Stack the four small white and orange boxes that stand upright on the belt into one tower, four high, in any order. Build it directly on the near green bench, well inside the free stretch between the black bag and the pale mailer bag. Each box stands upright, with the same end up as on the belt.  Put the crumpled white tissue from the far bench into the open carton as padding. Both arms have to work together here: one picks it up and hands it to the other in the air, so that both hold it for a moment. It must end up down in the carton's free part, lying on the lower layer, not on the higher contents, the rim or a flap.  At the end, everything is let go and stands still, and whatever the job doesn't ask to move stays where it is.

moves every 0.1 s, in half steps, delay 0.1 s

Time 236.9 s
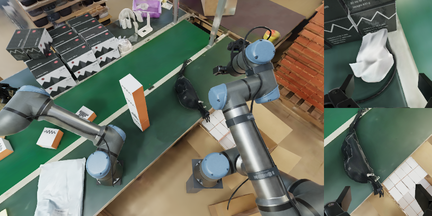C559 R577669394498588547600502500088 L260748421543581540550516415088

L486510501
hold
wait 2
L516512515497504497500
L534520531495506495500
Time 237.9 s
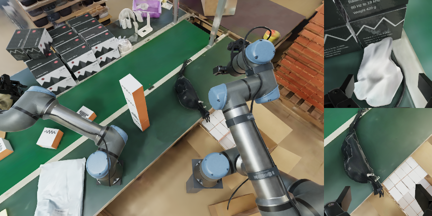C559 R577669394498588547600502500088 L272758435552580528540506409088

L548564530
L536546525
L526536517
L526532517
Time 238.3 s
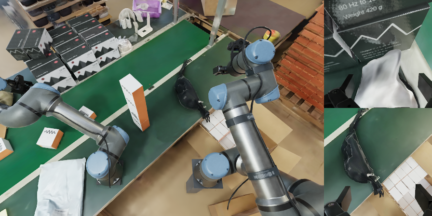C559 R577669394498588547600502500088 L280769439552580528541506409088

L515516511500500500460
L508504507500500500460
L500496502500500500460
L502500500500500500460
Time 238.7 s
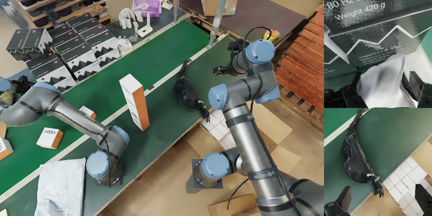C559 R577669394498588547600502500088 L282771440552580528541506409063

L500498500500500500460
L500498500500500500460
L498484498500500500460
L495472497
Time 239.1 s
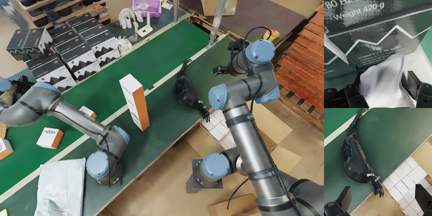C559 R577669394498588547600502500088 L282771440552580528541505409063

L489442486
L485420477
L482404467
L483402463
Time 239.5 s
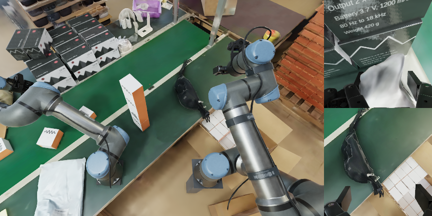C559 R577669394498588547600502500088 L280760437553580528541505409063

L487420468
L490438475
L495468489
L497482495
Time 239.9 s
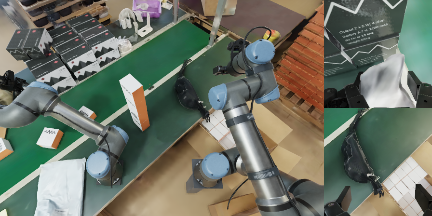C559 R577669394498588547600502500088 L278748432553580528541505409063

L498494500
L498494500
L500496500
hold
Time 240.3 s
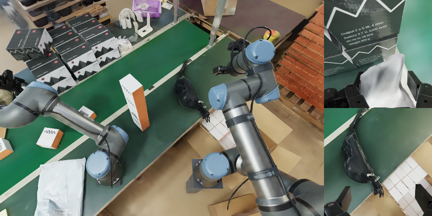C559 R577669394498588547600502500088 L278748432552580528541505409063

hold
hold
hold
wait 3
R483494514500500502471 L509482486
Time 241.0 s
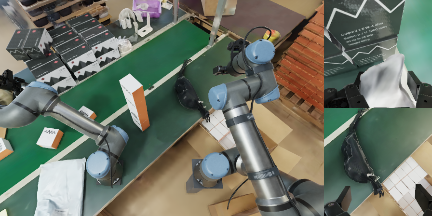C559 R577669394498588547600502500088 L278748432552580528541506409063

R464490531498500502471 L518464469
R443482548497498507472 L544430447
R434482554494498512489 L562412437
R428480555494496518500 L589398439498492498490
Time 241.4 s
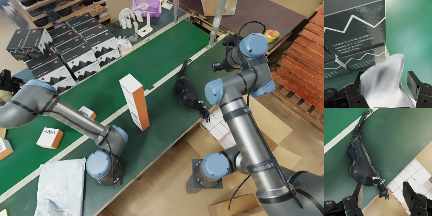C559 R568667401494589546600506501059 L285737424552580528541505409062

R426482555491496523500 L599400449496484499490
R426482553492496526500 L615408466488458494490
R426482553490496527500 L620414475482436494490
R425482551492496526500 L625422489475416489490
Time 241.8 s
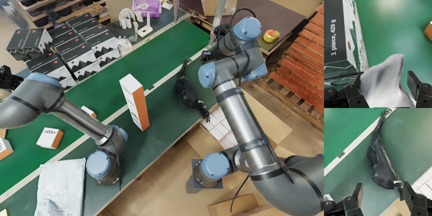C559 R554664411480589540598521503059 L305720417547581534560499420062

R423482552490496527500 L626428496475410489490
R423484550490496527500 L627436509475408487490
R423484550490496527500 L630440512475408489490
R423486548491496525500 L631444518473408488490
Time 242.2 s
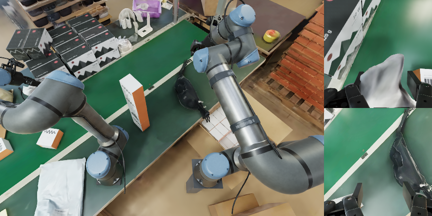C559 R540661420463587534593538504059 L328708417530585543593483468062

R421486548490496527500 L634450521473408488490
R418488547490496527500 L633454528473408488490
R418488547490496527500 L633456528473408490490
R420488545491496525500 L632460532473408490490
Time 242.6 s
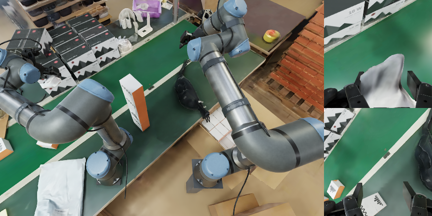C559 R526659429449581527585553503059 L353699421511591540593476528062

R418488545490496527500 L635460534475408489490
R417490543490496527500 L635464537475408487490
R417490541490496527500 L633462538475408487490
R417490539491496525500 L634468542473408488490
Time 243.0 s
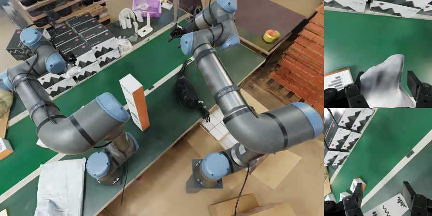C559 R511657437435573521575566501059 L378691427498596527558479579062

R417490539490496527500 L632472542473408490490
R415492540490494527500 L635474546473410490490
R414492538490494527500 L635474546473408488490
R414494536491496525500 L640474551477420489490
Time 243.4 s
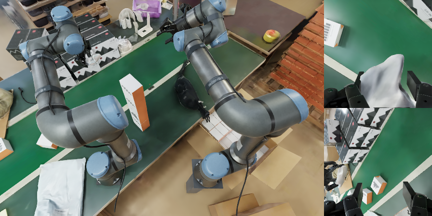C559 R495655444423562514563578499059 L403686435495600507504493600062

R414494536491496525500 L641476553480432492490
R414496536492496520500 L632480550488460494490
R414496536493496516500 L619482547493478497490
R426498529496498509500 L594486536
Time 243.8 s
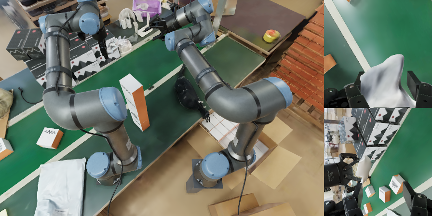C559 R480654450415552509552585496059 L427681444498600498472502596062

R440498524497500505500 L576490530
R468500511 L538498516
R485500505 L516502509
L500504502
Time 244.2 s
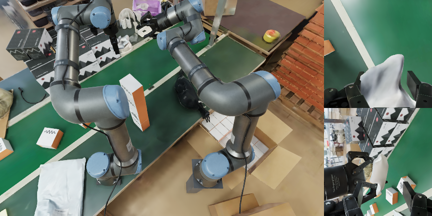C559 R472654453414550509550587495059 L437679448498600497471502596062

L500504502
hold
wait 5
R484510502
R466520503
